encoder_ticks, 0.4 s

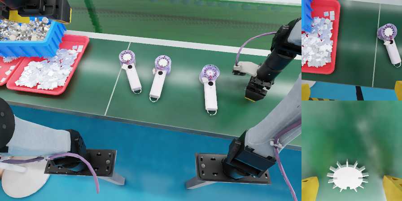R joints -24 105 63 -48 0 -84, 282 -361 16, 0 0 -100, 87 -50 0, 70. L joints 13 78 98 -83 5 11, 278 277 305, 45 1 -89, 0 -100 -1, 90. Camera -90 -3 549, 51 4 -86, 4 -100 -2
1773,3244,2763,1506,2049,1087,70,2192,2938,3162,1098,2106,2176,90

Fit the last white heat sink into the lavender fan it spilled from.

1774,3247,2759,1508,2049,1088,70,2192,2938,3162,1098,2106,2176,90
